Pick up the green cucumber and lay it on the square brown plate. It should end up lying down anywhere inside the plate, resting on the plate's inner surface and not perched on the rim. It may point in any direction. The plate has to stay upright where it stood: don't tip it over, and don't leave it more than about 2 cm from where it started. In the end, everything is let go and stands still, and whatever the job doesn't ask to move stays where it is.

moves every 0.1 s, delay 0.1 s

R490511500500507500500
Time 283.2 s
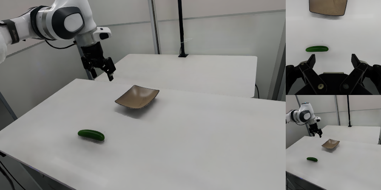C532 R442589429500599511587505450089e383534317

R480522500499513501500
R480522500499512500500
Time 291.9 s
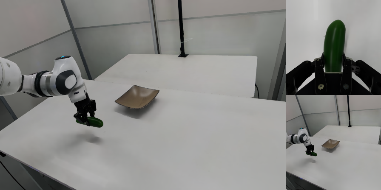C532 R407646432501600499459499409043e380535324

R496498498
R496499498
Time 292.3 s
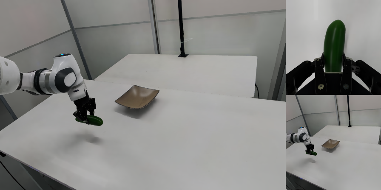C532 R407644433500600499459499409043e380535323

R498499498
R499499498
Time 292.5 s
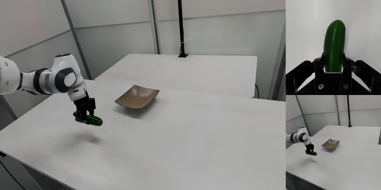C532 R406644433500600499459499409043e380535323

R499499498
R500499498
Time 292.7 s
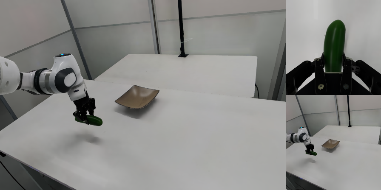C532 R406644433499600499459499409043e380535323

R500499498
R500499497
R500500497
R500500498
hold
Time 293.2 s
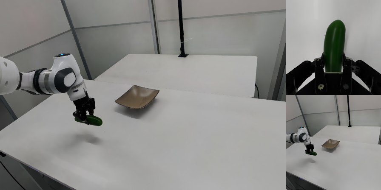C532 R406644432499600499459499409043e380535323

hold
hold
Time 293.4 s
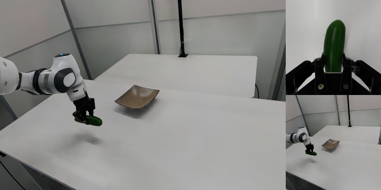C532 R406644432499600499459499409043e380535323

hold
R511499511502498499490
R521496522503496499490
R525496527504495499490
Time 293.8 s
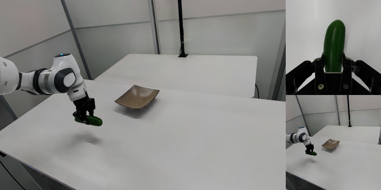C532 R406644432499600499460499408042e380535323

R532496536505494499490
R535500543505492499490
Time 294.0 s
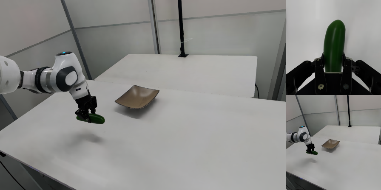C532 R410642434500600501462501407042e381535323

R538502548505491499490
R530504541504493499490
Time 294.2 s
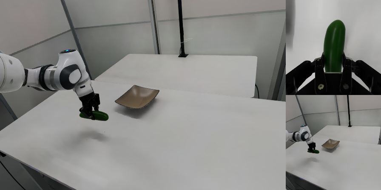C532 R415641438500600504466504406042e382536325

R531506543504492499490
R532506544505491498490
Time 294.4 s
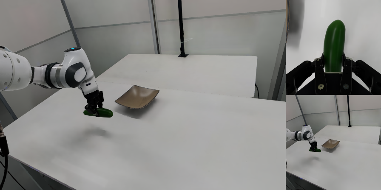C532 R419641442500600506469506405042e384537329

R536505548506489498490
R530505541505492498490
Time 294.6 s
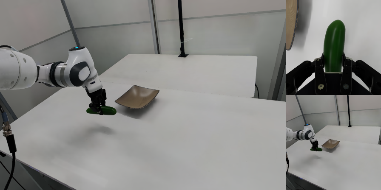C532 R423641446500600508474508404042e386539332

R532506542505492498490
R533507544506491499490
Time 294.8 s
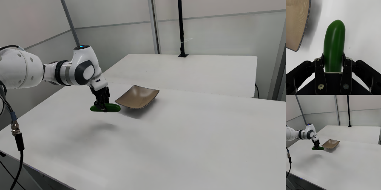C532 R427641450500599511478510403042e389540335

R536507547507489499490
R530507540506491499490
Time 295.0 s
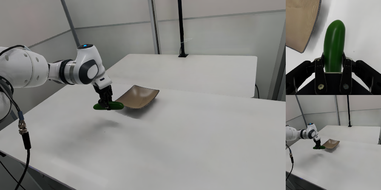C532 R430641453501599512481512402042e390542337

R531509542506492499490
R531510544506491499490
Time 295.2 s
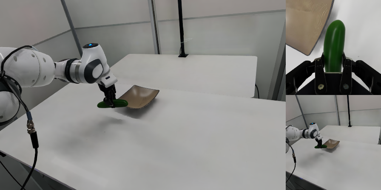C532 R436642459500599516488516402042e393544340

R534510548507490499490
R528510542506492500490
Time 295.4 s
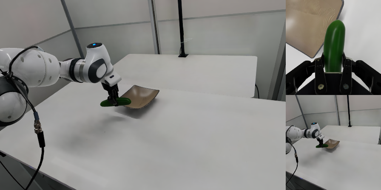C532 R440642463500598518492518402042e395546343

R530512543506493500490
R531513545506492500490
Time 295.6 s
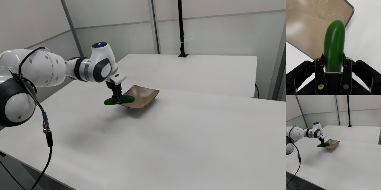C532 R443642466500598520496520402042e398548345

R534513548506491499490
R528512542505494500490
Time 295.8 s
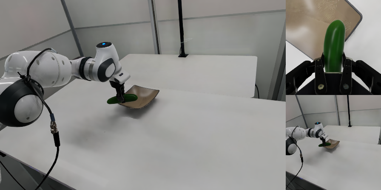C532 R448644471499597523501523403042e401552349

R529516542504495500490
R527518541503496501490
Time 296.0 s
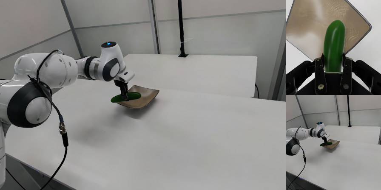C532 R452644474499597524504524403042e403555351

R526519539503497501490
R524519536502497501490
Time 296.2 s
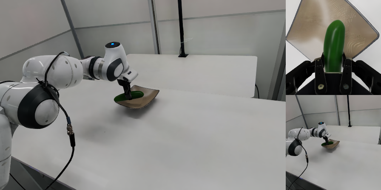C532 R456646479499596526506526404042e406560355

R518516529
R513517523
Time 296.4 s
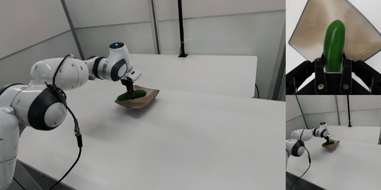C532 R459648482499596527507527404042e407564357

R510517519
R508517515
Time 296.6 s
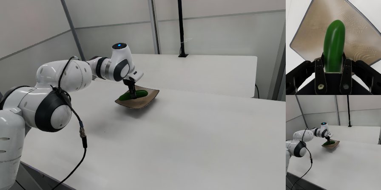C532 R461650485499596528508528404042e409568360

R506517513
R505517512
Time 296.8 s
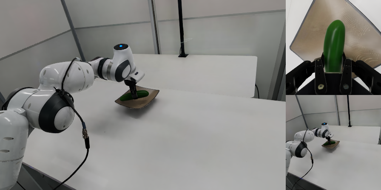C532 R462651487499596528508528404042e410570361

R504516511
R504516511
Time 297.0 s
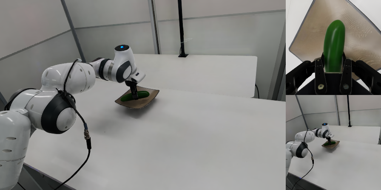C532 R463653487498596528508528404042e410572362

R504516511
R503513509
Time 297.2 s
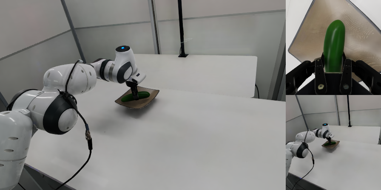C532 R463654488498596528508528404042e411573362

R502511508
R501508507
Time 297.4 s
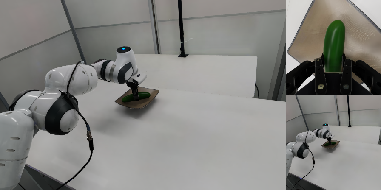C532 R464655488498596528508528404042e411574363

R501507507
R500507506
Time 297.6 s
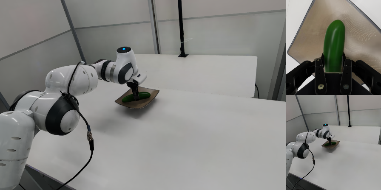C532 R464655488498596528508528404042e411574363

R500507506
R500507506
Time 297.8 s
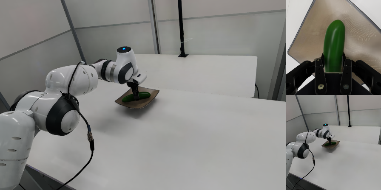C532 R464656489498596528508528404042e411575364

R500505505
R500503503
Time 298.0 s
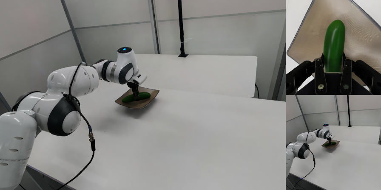C532 R464657489498596528508528404042e412576364

hold
hold
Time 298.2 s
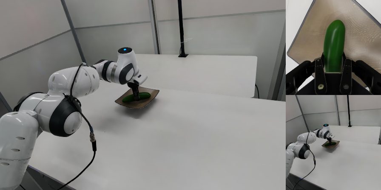C532 R464657490497596528508528404042e412577365

hold
hold
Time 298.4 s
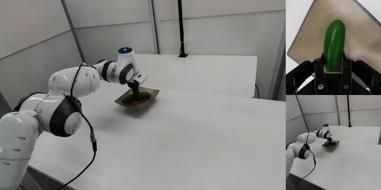C532 R464657490497596528508528404042e412578365

hold
hold
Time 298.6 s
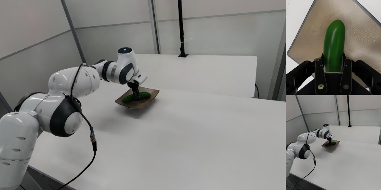C532 R464657490498596528509528404042e412578365

hold
hold
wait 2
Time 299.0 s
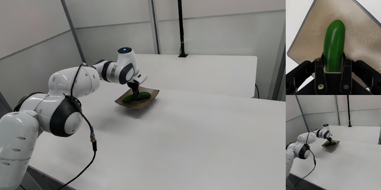C532 R464657490498596528508528404043e412578365

R500500498500501500516
R500500498500500500516
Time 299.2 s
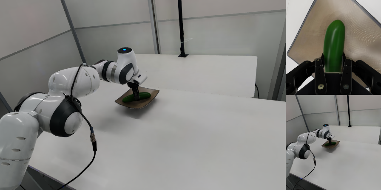C532 R464657490498596528508528404043e412578365

R500500499500500500516
R500500499500500500509
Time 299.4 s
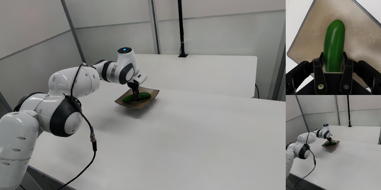C532 R464657490498596528508528404054e412578365

hold
hold
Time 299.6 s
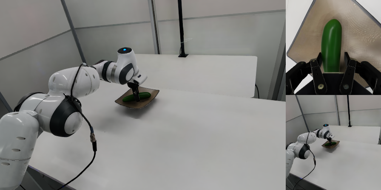C532 R464657490498596528508528404058e412578365

hold
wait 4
R500482495
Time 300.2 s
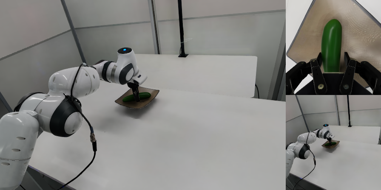C532 R464657490498596528508528404058e412578365

R500466491
R500446486500500500532
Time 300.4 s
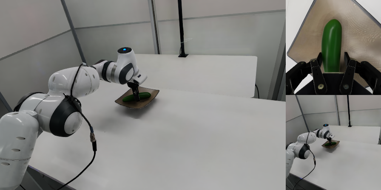C532 R464656490498596528508528404058e412577365

R499433482499500501532
R498428482499500501530
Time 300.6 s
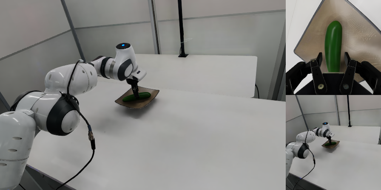C532 R465649489499596528508528404066e411574363

R496427484499500502517
R496450491
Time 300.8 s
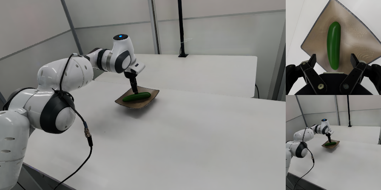C532 R465637486499596528508528404088e410569361

R497473497
R499493502
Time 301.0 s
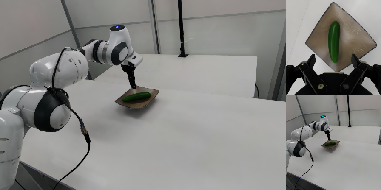C532 R464628484500596527508527404089e409566359

R500502504
R500503505
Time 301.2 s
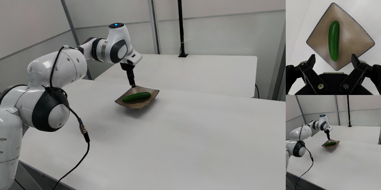C532 R464627484500596527508527404089e409566358

R500502505
R501501505
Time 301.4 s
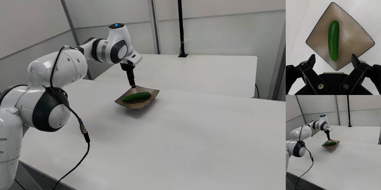C532 R464628484499596527508527404089e409566359

R501500505
R501499504
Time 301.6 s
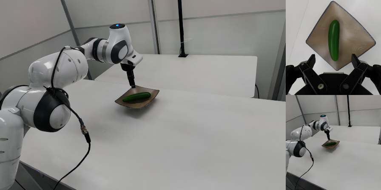C532 R464628484498596527508527404089e409567359

R501499502
hold
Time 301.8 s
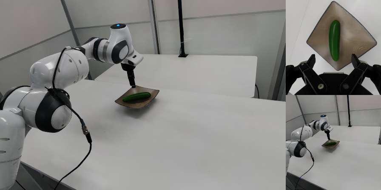C532 R464628485497596527507528404089e409567359

hold
hold
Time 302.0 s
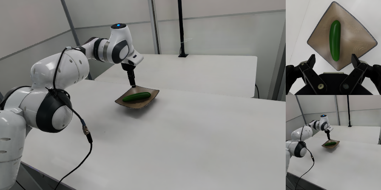C532 R464628485497596528507528404089e410568360

hold
hold
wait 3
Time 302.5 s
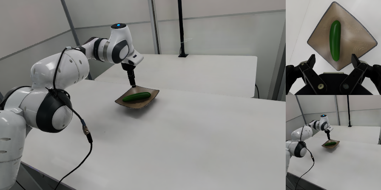C532 R464628485497596528507528404089e410568360

hold
hold
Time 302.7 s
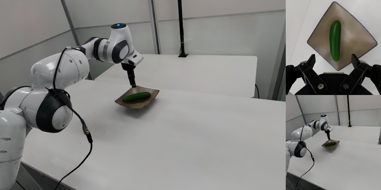C532 R464628485497596528508528404089e410568360

hold
hold
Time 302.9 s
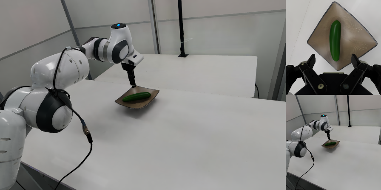C532 R464628485497596528508528404089e410568360

hold
hold
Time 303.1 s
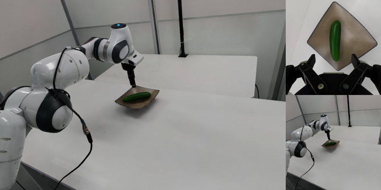C532 R464628485497596528508528404089e410568360

hold
